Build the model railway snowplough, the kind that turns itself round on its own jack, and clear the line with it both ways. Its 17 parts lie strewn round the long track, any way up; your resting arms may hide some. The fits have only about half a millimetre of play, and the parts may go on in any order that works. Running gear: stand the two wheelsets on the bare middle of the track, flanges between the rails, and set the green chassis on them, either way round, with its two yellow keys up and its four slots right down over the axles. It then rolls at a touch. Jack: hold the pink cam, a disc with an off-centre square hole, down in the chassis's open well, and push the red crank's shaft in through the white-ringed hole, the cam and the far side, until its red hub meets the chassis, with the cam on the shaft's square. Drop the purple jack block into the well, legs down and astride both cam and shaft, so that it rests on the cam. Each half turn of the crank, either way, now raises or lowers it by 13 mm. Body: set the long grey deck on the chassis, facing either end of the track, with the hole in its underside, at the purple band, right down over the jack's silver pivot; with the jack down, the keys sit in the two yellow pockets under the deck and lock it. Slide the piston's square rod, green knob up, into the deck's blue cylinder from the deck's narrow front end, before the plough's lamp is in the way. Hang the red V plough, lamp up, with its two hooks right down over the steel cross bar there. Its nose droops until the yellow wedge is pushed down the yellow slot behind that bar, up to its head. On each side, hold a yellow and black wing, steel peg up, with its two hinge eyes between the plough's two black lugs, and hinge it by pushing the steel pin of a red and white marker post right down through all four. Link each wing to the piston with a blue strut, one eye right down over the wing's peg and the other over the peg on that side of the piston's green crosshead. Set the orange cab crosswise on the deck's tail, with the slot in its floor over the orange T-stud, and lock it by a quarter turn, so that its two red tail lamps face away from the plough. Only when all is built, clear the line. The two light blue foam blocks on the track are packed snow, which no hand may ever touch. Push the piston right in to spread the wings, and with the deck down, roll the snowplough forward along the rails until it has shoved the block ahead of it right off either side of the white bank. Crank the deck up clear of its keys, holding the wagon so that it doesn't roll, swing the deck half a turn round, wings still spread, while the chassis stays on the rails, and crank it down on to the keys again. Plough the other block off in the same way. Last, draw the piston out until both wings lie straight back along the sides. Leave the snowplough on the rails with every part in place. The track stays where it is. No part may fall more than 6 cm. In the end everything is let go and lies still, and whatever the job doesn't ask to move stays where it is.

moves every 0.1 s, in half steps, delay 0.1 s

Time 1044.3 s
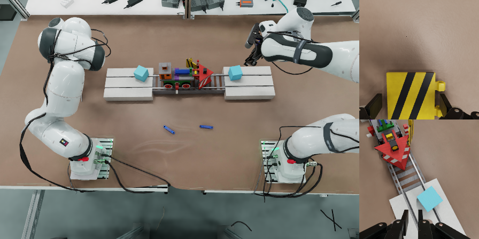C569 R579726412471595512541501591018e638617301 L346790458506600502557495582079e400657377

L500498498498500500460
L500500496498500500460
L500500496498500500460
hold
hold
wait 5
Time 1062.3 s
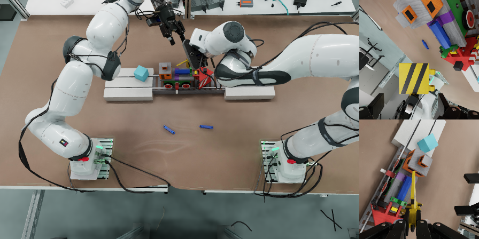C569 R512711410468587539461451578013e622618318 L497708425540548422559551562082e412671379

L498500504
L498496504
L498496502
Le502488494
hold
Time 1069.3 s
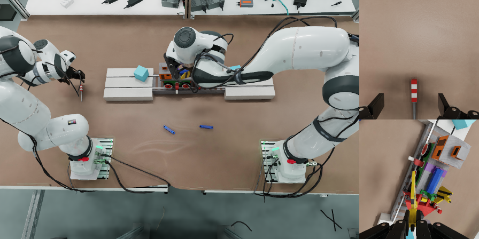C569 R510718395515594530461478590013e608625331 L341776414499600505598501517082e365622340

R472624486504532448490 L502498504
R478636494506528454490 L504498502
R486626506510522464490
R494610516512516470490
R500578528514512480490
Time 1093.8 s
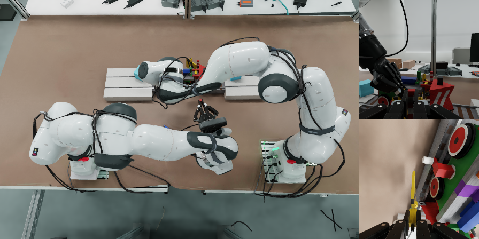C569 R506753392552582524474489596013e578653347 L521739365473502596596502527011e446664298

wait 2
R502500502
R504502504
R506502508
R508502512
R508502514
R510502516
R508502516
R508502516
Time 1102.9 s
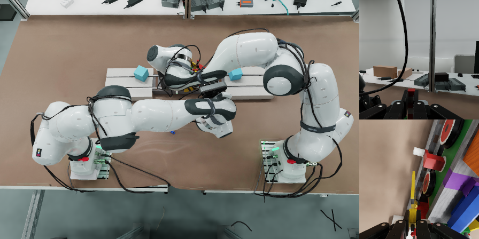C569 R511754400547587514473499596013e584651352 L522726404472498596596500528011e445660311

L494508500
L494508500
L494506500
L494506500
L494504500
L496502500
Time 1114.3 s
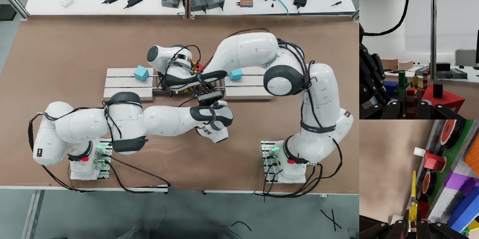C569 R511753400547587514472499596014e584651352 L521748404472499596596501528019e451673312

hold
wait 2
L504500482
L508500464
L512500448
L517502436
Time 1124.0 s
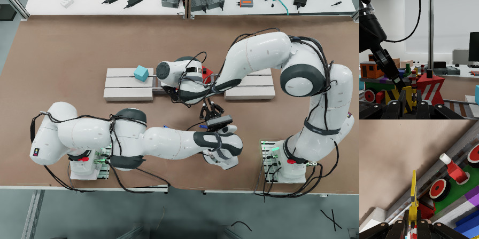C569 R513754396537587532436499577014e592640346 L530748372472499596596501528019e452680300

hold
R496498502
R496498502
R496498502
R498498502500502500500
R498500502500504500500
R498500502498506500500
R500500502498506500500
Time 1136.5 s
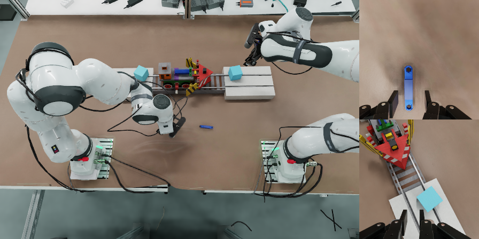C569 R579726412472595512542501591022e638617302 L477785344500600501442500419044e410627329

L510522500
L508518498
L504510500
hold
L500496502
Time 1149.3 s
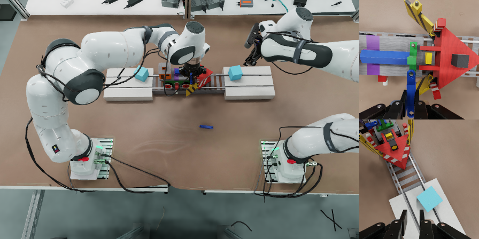C569 R579726412472595512542501591022e638617302 L511746401499600500600501505013e417636340

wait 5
L498500496
L496500496
L496502496
L496506496
L496508496
L496510496
L496510496
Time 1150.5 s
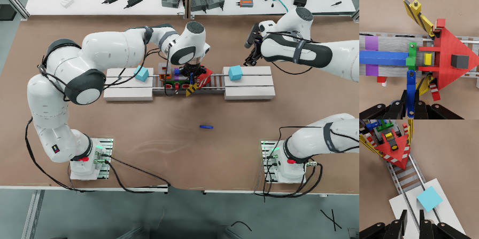C569 R579726412472595512542501591022e638617302 L511746402498600500600502505013e418636340

L498512498
L498512498
L498514498
L498512498
L498512500
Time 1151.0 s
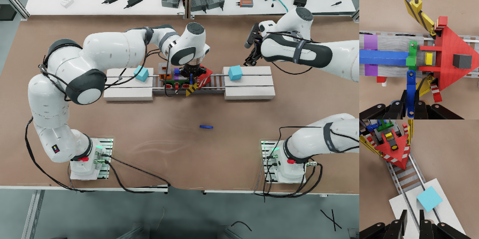C569 R579726412472595512542501591022e638617302 L511748401498600499600502505013e418637341

L498512500
L498510500
L498510500
L498508500
L498506498
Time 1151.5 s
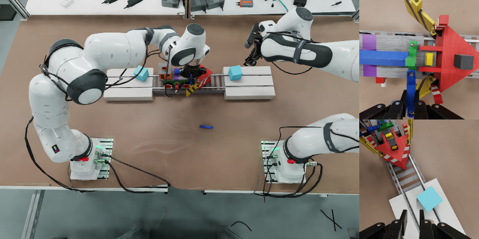C569 R579726412472595512542501591022e638617302 L511749401498600499600502505013e419637341

L498506498
L498504498
L498504498
L498504498
hold
hold
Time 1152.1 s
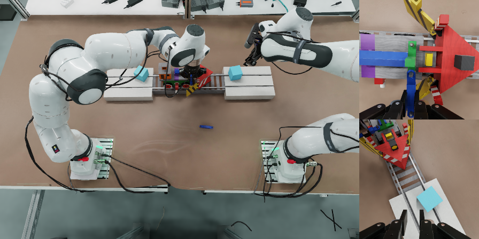C569 R579726412472595512542501591022e638617302 L511750401498600499600502505013e419637341

hold
hold
L498498498500502500514
L498498498500502500508
L498498498500502500508
L498498498
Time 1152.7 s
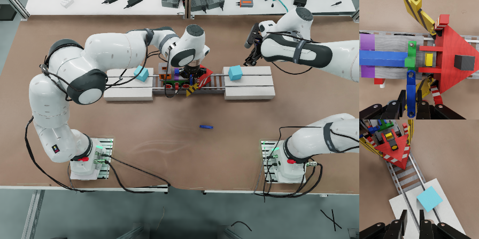C569 R579726412472595512542501591022e638617302 L511750401499600499600501505021e419637341

L498496498
L500494500
L500494500
L500494500
L498494500
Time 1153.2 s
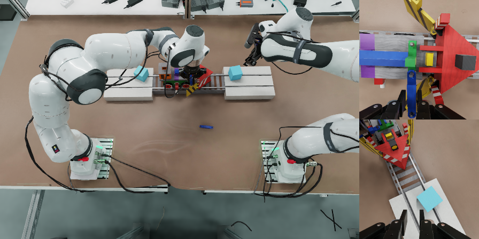C569 R579726412472595512542501591022e638617302 L511750401499600499600501505021e419637341

hold
hold
hold
hold
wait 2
R482518476500496496521 L498482498
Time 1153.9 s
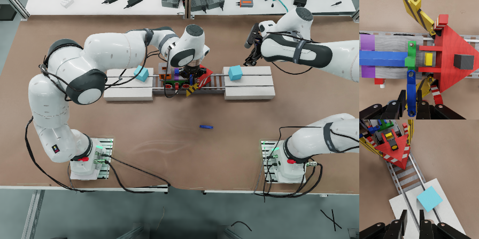C569 R579726412472595512542501591022e638617302 L511750401499600500600501504021e418637341

R464534450500492492521 L498464500
R441556415500488488520 L500446500
R423568395500486486507 L502436502
R417576385502484484500 L502428504
R417578383502484484500 L500426506502502500500
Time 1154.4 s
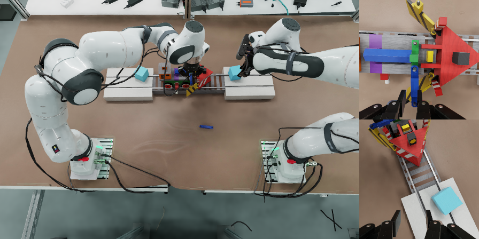C569 R571734400477597508536501593044e637617301 L510743400498600499600502504021e416634339

R417578387502484484500 L470426512504516496500
R417580389500484484500 L440426517504530492500
R413584393498484484500 L398446521508546490500
R407590393496484486500 L364464519510556486500
R401594393494482486500 L348480515512562484500
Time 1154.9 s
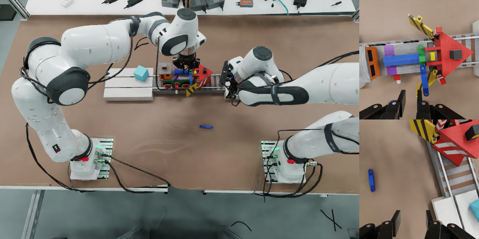C569 R557746376488599506526497597044e633617300 L502730403501600501599499487021e407628335

R399596391492482488500 L342490509514564482500
R395594391490484488500 L344492505516564482500
R391590395488484490500 L348490505518564482500
R399588409488488494500 L352488505518564482500
R407590423486490496500 L354486507520564484500
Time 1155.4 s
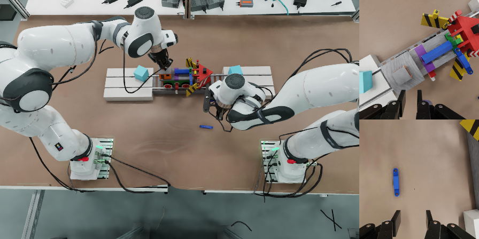C569 R544761356499600506515495599044e623617310 L473729407511599506584493447021e387619325

R428588449486494500500 L360486509522560484500
R446584469488496502500 L366484511524558484500
R458562484488500504500 L384484509522552486500
R466542490490500504500 L400482507520546486500
R468522494492500506500 L426482507518536488500
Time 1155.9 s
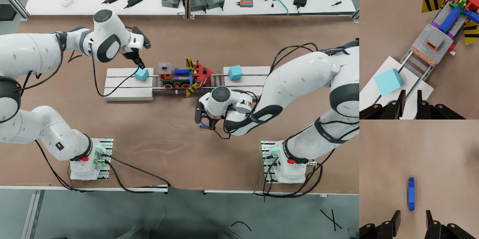C569 R538773348502600502511497599044e613621325 L445728410521597510557496418021e369617314

R468510494496500506500 L444482509516530490500
R470508494496500506500 L470484508512518492500
R474508494496500506500 L488486510510510496500
R478510494 L502486510508504496500
R484510496 L506488512506502498500
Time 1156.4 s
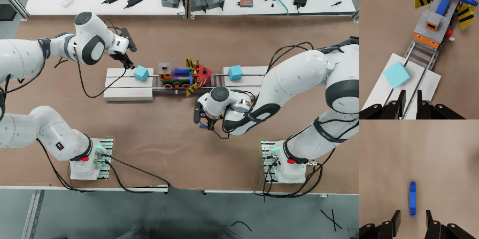C569 R535774348500600501511499599044e611622327 L435727409527596511543498410021e361617309

R490508496 L506488514506500498500
R496506498 L506488514506500498500
L506488512
R502498502 L504492508
R504496504 L504494504
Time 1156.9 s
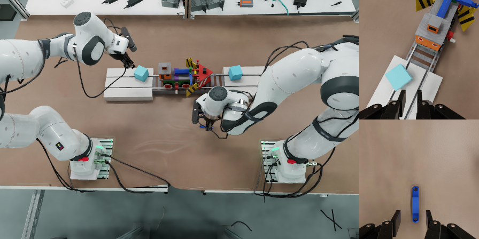C569 R533776347499600499511501599044e609623330 L436727410528595513543500410021e360618309

R504494502 L502494502
R504496502 L502496502
R504496502
R504496502
R504496502
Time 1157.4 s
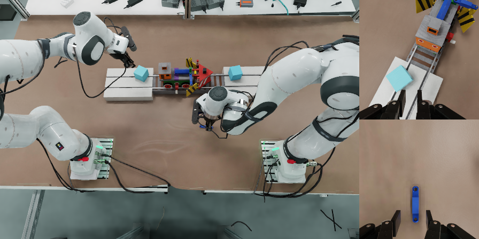C569 R533776347499600499511501599044e609623330 L436726411528595514543501409021e360618308

R504496502
R504496502
R504496502
R504496502
R504496502
R504496502
R504498500
R506500500
R506500498
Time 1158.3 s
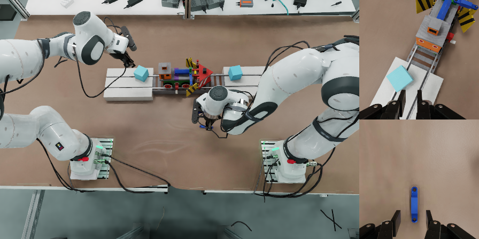C569 R533775348499600500511500599044e610623329 L436726411528595514542501409021e360618308

R504500498
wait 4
R500506498
R500512500
R500514500
R498518500
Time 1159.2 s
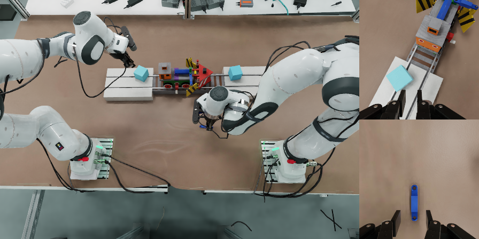C569 R534775348500600500511500599044e610623329 L436726411528595514543500410021e360618308

R496524500
R494524502
R492530500
R490534496
R488534492
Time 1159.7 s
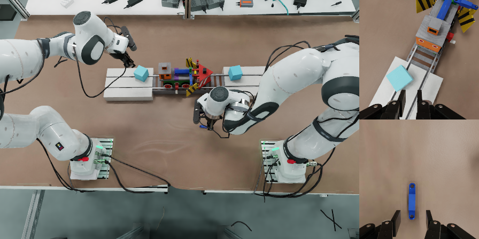C569 R535776349500600501510499600044e610623329 L436726411528595514543500410021e360618308

R488536490
R486538490
R486534492
R486534492
R484536492
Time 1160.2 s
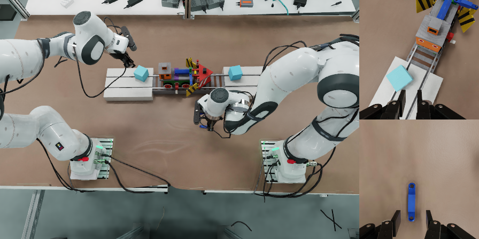C569 R536779349500600501510499600044e608624332 L436726411528595514543500410021e360618308

R484532494
R484536494
R482538494
R482534494
R482536494
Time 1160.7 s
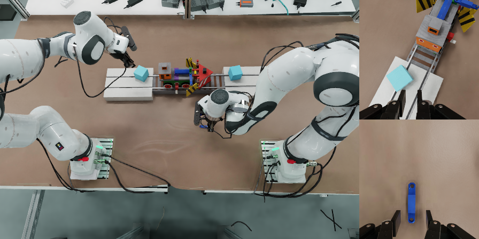C569 R536781348500600501510499600044e607625333 L436726411528595514543500410021e360618309

R480536496
R480534496
R480534496
R480534496
R480532498
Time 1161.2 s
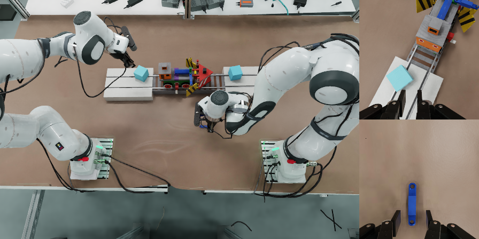C569 R536784348500600501510499600044e605626335 L436726411528595514543500410021e360618309

R480532498
R482528498
R482526496
R482524496
R482524496
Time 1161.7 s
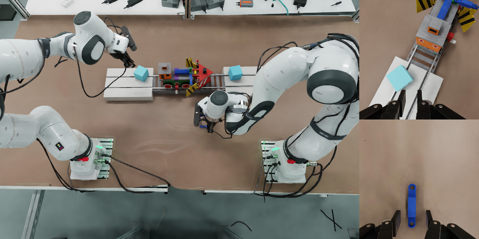C569 R536785348500600501510499600044e604627336 L436726411528595514543500410021e360618309

R484522496
R490518498
R494512500
hold
hold
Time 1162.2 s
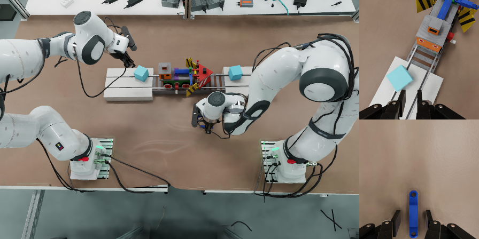C569 R533788348500600499511501599044e601630338 L436726411528595514543500410021e360618309

R502494500
R504494500
R504494500
R504494500
R504494500
R504494500
R504494500
R504494500
R504494500
R504494500
R504496500
R504496498
R506498498
R504498498
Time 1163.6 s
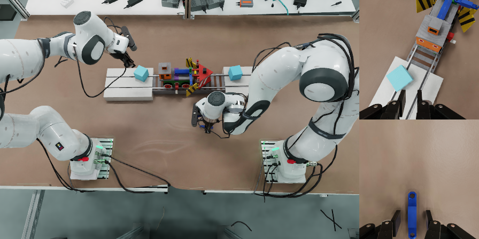C569 R533788348499600500511500599044e601629338 L436726411528595514543500410021e360618309

R504500498
hold
hold
R498500500498500498460
R498500500500500498460
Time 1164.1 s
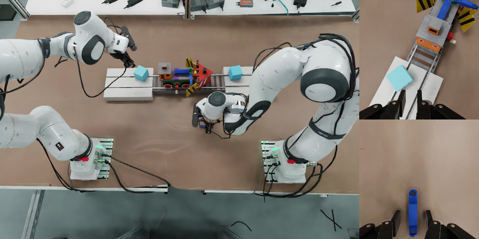C569 R534788348499600500511500599043e602629338 L436726411528595514543500410021e360618309

R498500500500500498460
R500500502500500498474
R500502502500500498487
R500502502500500498487
R498502502500500498487
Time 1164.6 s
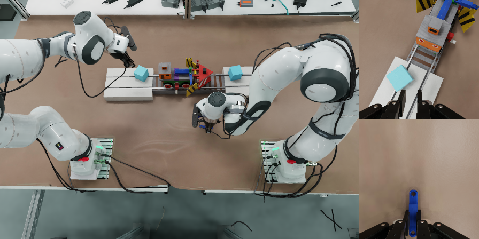C569 R534788347500600500511500599013e602629338 L436726411528595514543500410021e360618309

hold
hold
hold
R496502500
R496502498
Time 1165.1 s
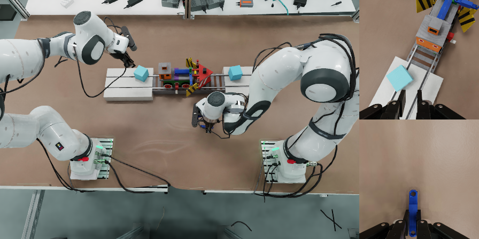C569 R534787348501600500511500599013e602629337 L436726411528595514543500410021e360618309

R496502498
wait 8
R500466502498502500490
R500430502
R496384524500510500490
R498348550504518500490
R499330578508528500490
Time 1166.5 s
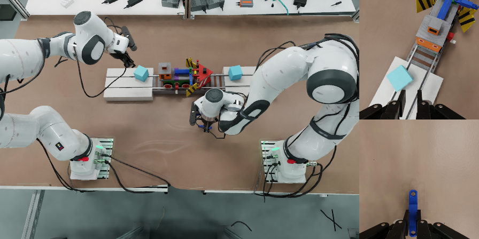C569 R531780347500600495515504599013e605627334 L436726411528595514543500410021e360618309

R501328590510534500490
R499334596510538500490
R495344596506540500490
R489368606504548500490
R483390620502558498490
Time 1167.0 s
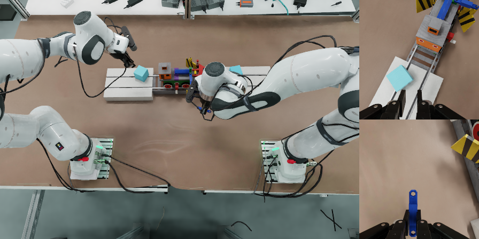C569 R528751361500600498537502593013e617619320 L436726411528595514543500410021e360618309

R477426634502568498490
R471452646500574498490
R465476656500576498490
R460492662500576496490
R458498666500576496490
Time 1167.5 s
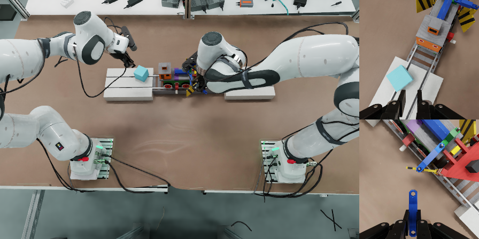C569 R523736383498600499572502569013e617620325 L436726411528595514543500410021e360618309

R456496668500576496490
R456492668502576496490
R456488668502576494490
R458486662504574494490
R459486656504572494490
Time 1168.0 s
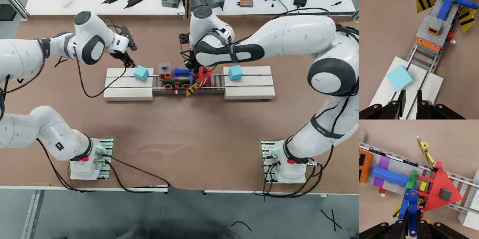C569 R515734409497600497596503528013e609628343 L436726411528595514543500410021e360618309

R467512628504556494490
R477534602506542494490
R489556570506526492490
R500564546506514492490
R506544534508508494490
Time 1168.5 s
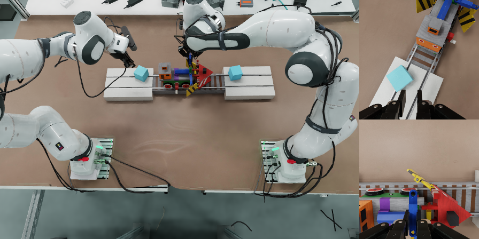C569 R509738425498600496600502499013e601638354 L436726411528595514543501410021e360618309

R508522532510504496490
R510504532510504496490
R510500530510504496490
R510500530510504496490
R510500530510504496490
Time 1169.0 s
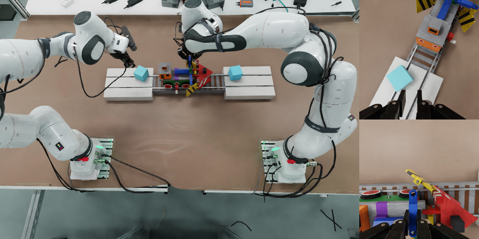C569 R508742425499600495600501498013e600641356 L436726411528595514543501410021e360618309

R508500526508502498490
R504502518506502498490
R502502510
R500502504
hold
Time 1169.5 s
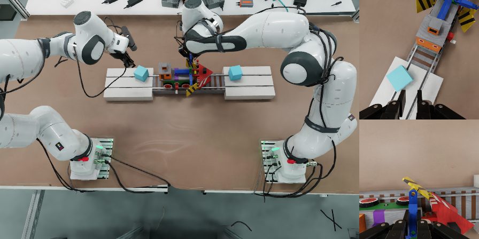C569 R510742429500600499600500496013e600641356 L436726411528595514543501410021e360618309

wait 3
R500512500
R500524500498500502490
R500522500
R502518498
R504508496
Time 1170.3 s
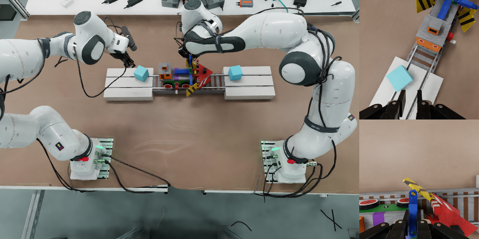C569 R509744429500600499600500496013e599642357 L436726411528595514543501410021e360618309

R504502496
R504498496
R504498494
R504498494
R504498494
R504498494
R504498494
R504498494
R504498494
R504498494
R504496496
R502496496
